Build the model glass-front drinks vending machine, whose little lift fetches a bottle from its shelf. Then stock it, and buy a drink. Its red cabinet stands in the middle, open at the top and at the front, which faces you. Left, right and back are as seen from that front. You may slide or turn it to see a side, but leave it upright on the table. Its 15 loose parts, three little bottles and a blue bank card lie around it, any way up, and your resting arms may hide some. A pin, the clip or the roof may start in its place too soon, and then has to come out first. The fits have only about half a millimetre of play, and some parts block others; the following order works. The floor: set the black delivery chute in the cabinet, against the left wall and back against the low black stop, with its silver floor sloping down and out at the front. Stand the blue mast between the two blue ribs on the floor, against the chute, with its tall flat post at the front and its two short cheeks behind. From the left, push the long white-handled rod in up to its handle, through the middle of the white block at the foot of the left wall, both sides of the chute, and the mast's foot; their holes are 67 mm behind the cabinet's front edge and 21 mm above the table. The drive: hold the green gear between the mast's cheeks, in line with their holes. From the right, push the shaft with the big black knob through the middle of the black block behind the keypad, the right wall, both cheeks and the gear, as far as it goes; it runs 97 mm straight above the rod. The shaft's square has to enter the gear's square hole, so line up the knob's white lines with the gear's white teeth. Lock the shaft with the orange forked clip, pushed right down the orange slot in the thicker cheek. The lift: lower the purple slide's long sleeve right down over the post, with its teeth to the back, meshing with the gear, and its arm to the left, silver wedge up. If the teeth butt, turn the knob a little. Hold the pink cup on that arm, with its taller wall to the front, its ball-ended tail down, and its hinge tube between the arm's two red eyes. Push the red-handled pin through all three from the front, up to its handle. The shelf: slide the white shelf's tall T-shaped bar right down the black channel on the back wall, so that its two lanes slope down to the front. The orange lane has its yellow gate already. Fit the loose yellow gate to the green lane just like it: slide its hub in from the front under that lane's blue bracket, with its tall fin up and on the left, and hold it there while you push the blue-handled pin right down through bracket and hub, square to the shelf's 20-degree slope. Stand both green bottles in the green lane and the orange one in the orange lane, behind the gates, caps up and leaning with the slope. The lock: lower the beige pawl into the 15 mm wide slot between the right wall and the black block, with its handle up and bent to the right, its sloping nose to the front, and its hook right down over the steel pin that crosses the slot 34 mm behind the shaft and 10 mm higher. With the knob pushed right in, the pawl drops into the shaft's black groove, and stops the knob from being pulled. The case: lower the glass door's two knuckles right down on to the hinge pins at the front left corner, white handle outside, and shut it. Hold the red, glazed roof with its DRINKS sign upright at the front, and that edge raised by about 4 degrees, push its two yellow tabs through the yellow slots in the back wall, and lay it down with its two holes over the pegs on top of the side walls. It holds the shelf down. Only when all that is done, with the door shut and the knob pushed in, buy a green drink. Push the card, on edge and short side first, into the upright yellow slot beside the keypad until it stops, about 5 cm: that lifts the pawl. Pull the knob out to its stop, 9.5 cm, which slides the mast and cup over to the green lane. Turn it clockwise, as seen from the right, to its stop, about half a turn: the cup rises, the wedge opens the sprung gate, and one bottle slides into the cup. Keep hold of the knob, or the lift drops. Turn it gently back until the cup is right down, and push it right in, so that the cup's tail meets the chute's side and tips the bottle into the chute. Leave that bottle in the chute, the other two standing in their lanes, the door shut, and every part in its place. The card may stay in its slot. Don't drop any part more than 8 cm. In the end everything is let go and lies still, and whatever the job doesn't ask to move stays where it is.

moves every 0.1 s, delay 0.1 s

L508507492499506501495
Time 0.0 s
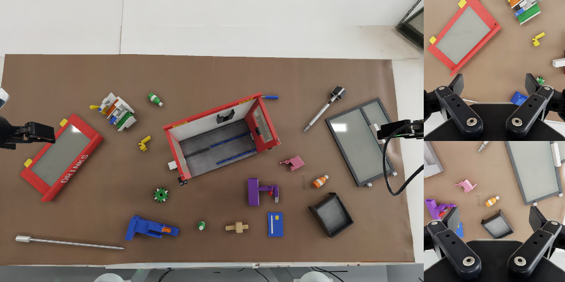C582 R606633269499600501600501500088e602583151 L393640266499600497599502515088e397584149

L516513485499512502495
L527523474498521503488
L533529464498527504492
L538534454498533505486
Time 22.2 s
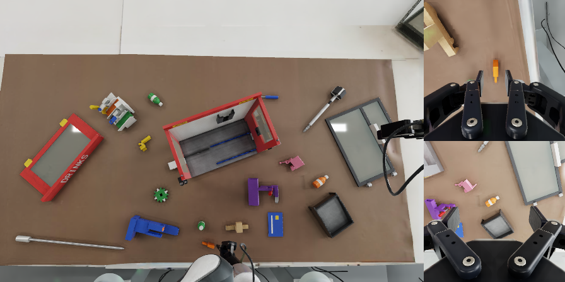C582 R606633269499600501600501500088e602583151 L503708182475596510470502405034e419586144

L498504498
L498504498
L498504498
L498504499
L498503499
L500502499
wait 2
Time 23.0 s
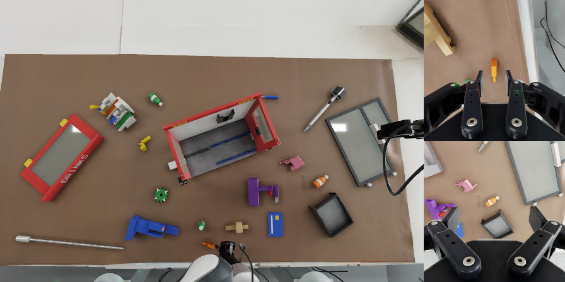C582 R606633269499600501600501500088e602583151 L502708182474596510470502405034e418586144

hold
R502510491498504501492 L491494506501494499500
R505521481496508502492 L480487512501489498500
R508537467493514503483 L464476521502481497500
R509548454491518504490 L450467527504475497500
R510556443490521505481 L438459533506470496500
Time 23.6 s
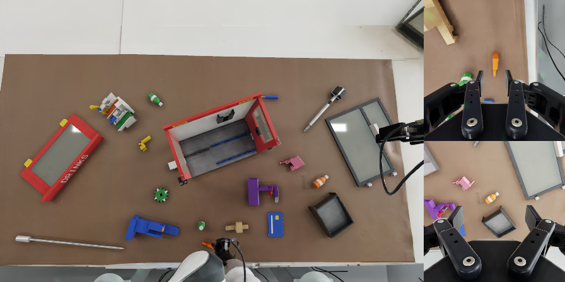C582 R608639265499600496600501492076e603583150 L498706185475597506480501402034e415585141

R509560437490524506489 L431455534507467496500
R509563433490525506481 L427454534507464496500
R509564432490526506490 L426454533506463496500
R508565432490526506483 L428455533506463496500
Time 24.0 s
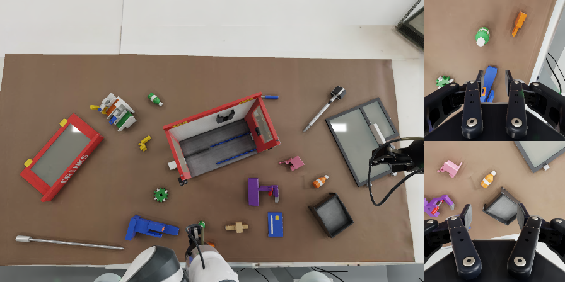C582 R612656249493598483595501469056e604582143 L479693196478597502511504401034e403583129

R508565433490526506492 L429457533506463496500
R507564434491526506484 L430458533505463496500
R507564435491527506491 L431459532505462497500
R506563436491527506482 L432459533505462497500
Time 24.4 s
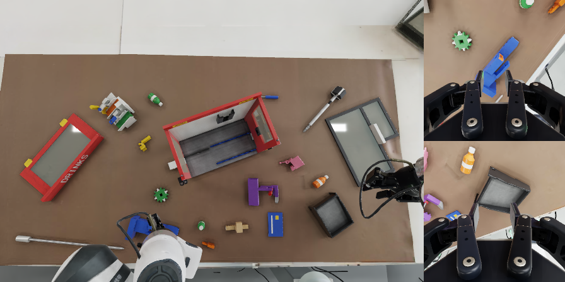C582 R617676231483595473584499446040e606582137 L458679206483599499544507411034e395585118

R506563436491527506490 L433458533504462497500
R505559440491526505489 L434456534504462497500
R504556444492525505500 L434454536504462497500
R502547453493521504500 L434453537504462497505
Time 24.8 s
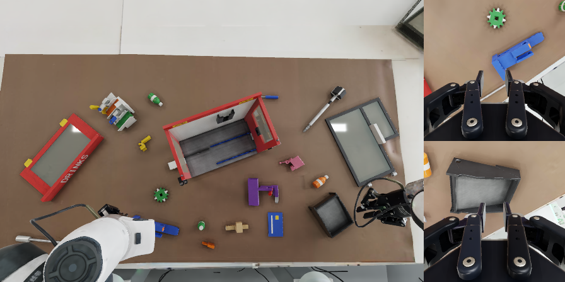C582 R621696213471590467568495427025e607582134 L438667216489599497573506432034e392586111

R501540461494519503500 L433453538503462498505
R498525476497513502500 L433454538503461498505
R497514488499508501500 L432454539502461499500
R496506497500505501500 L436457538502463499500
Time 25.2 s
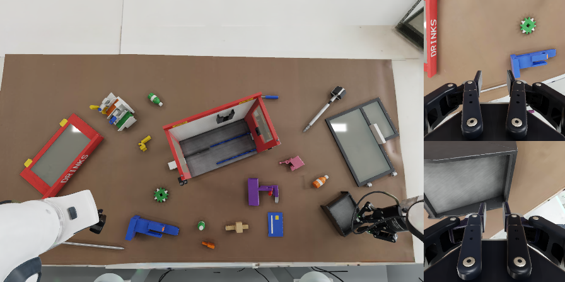C582 R623707201463586466555491417024e608582133 L416652227497600499594502467039e394587110

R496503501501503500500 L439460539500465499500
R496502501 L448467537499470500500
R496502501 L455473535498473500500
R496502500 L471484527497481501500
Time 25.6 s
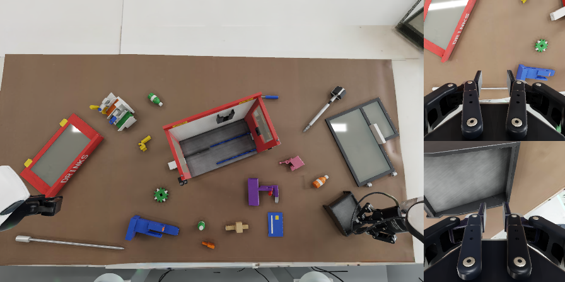C582 R623707201462586466554491417024e608582133 L401642234501600502600499492039e395586113

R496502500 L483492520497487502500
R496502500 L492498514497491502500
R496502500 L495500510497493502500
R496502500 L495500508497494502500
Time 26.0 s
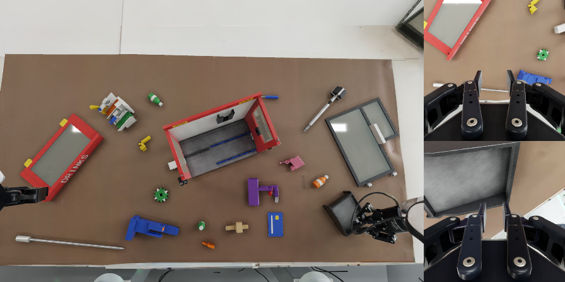C582 R623707201462586466554491416024e608582133 L396639237501600502600499501039e395585117

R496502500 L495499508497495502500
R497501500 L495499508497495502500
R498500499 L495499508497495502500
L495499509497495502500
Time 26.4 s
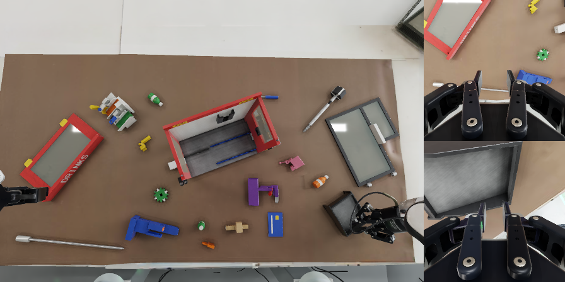C582 R622708201462586467553492416024e608582133 L396639237501600502600499501039e395585117

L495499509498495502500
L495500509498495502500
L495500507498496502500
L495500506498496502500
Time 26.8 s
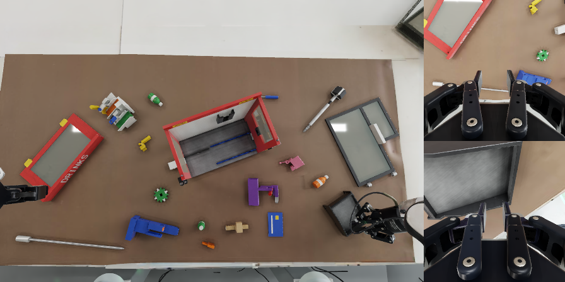C582 R622708201462586467553492416024e608582133 L396639238501600501600499503039e395585118

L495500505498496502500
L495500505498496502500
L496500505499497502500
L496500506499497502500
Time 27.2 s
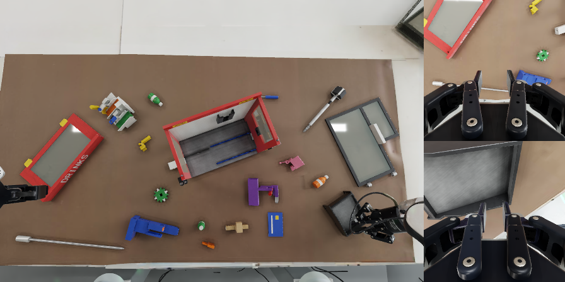C582 R622708201462586468553492415024e608582133 L396639238501600501600499503039e396584119

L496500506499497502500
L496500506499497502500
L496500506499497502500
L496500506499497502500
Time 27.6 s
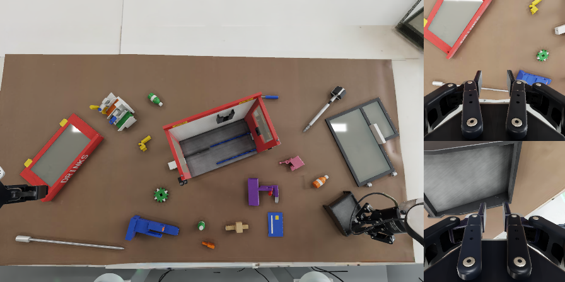C582 R622707201462587468553492415024e608582132 L396639238501600501600499503039e396584119

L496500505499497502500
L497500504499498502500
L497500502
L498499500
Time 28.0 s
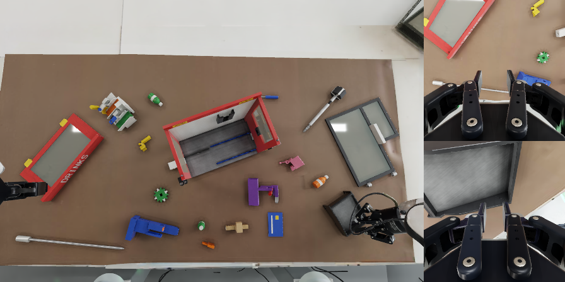C582 R622708201462587468553492415024e608582132 L396639240501600500600499505039e396584120

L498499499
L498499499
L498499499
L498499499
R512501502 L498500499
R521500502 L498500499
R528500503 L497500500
